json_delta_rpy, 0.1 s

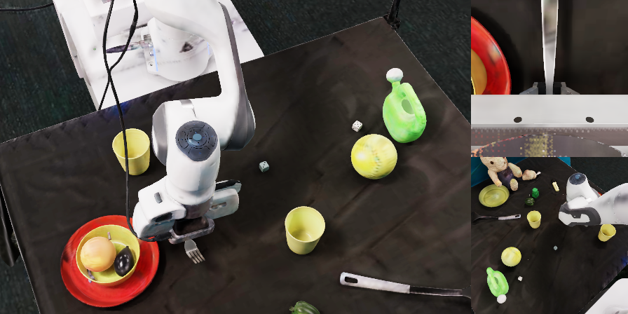R 548 -195 44, 1 -16 -99, 1 99 -15, 9. Camera 1083 -324 1126, -50 22 -84, 40 91 0

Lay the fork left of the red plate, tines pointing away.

{"arm": {"position": {"x": 0.1, "y": -0.1, "z": -1.6}, "rotation": {"roll": 0.1, "pitch": 0.1, "yaw": 0.0}, "grip": 0.03}}
